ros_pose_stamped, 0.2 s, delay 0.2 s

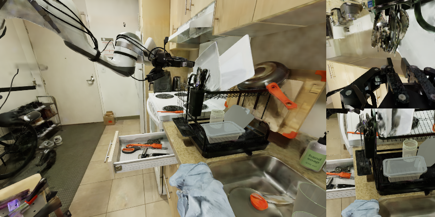R 692 -232 424, 22 -96 -16, 97 20 12, 22. Camera 203 -505 432, 71 61 -35, 66 -75 1
pose: {position: {x: 0.6923, y: -0.2323, z: 0.4244}, orientation: {x: 0.511, y: 0.567, z: -0.370, w: 0.530}}
gripper: {position: 0.0215}

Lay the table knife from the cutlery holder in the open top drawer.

pose: {position: {x: 0.6981, y: -0.2310, z: 0.4251}, orientation: {x: 0.504, y: 0.567, z: -0.360, w: 0.542}}
gripper: {position: 0.0214}
